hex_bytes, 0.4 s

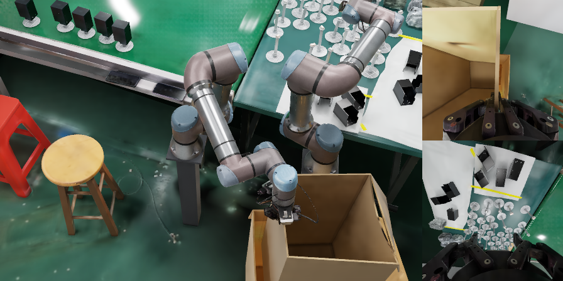R 635 1327 1699, 9 87 48, -98 1 17, 88. L 258 1551 803, 8 100 2, -100 8 -3, 10. Camera 1756, 0 80 60, 100 0 0

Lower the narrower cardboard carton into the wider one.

80080080080080080000080C810934800800800FFB
